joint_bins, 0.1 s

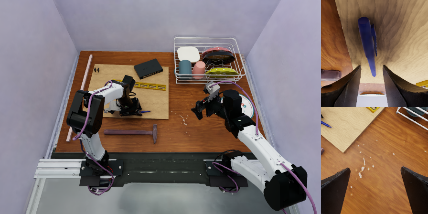R joints 18 52 33 -9 -20 -9, 270 -163 167, 70 57 -44, 63 -78 0, 85. L joints -19 104 63 -46 10 -114, 298 140 26, 0 -20 -98, 100 9 -2, 35. Camera -184 51 936, 49 -3 -87, 0 -100 3

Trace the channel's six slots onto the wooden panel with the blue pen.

128 128 128 128 128 128 255 128 128 128 129 128 128 108
